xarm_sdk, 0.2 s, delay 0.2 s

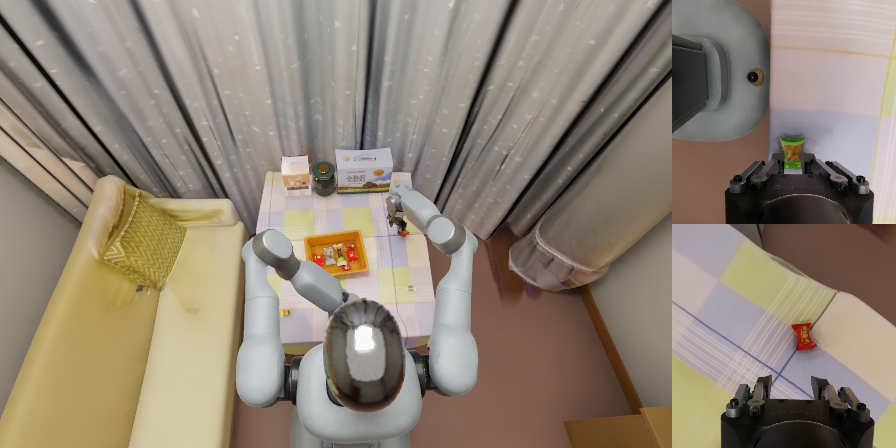R 666 -248 74, 8 -7 -99, -83 -55 -3, 47. L 242 -56 13, 1 -15 -99, 100 3 0, 20. Camera -125 44 1415, 53 -2 -85, -5 -100 -1
right.set_servo_cartesian([665.6, -248.4, 73.8, -178.3, -6.3, -56.8])
right.set_gripper_position(389)
left.set_servo_cartesian([242.5, -56.3, 12.7, 179.9, 8.7, 91.8])
left.set_gripper_position(164)

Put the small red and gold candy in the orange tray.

right.set_servo_cartesian([671.2, -286.1, 58.2, -179.9, -8.5, -53.1])
right.set_gripper_position(391)
left.set_servo_cartesian([243.1, -55.5, 61.2, 179.9, 8.7, 91.8])
left.set_gripper_position(23)
